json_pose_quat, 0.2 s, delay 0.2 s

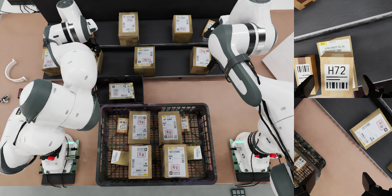R 336 -281 332, 0 -1 -100, 73 -68 0, 89. L 510 364 159, -2 0 -100, -22 -97 1, 89. Camera -90 32 1040, 34 0 -94, -1 -100 -1
{"right": {"position": [0.336, -0.281, 0.332], "rotation": [0.003, 0.917, 0.398, -0.001], "gripper": 0.089}, "left": {"position": [0.510, 0.364, 0.159], "rotation": [0.003, 0.994, -0.112, -0.010], "gripper": 0.089}}

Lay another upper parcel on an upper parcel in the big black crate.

{"right": {"position": [0.335, -0.280, 0.333], "rotation": [0.002, 0.917, 0.399, -0.001]}, "left": {"position": [0.514, 0.369, 0.135], "rotation": [0.000, 0.993, -0.120, 0.001], "gripper": 0.063}}
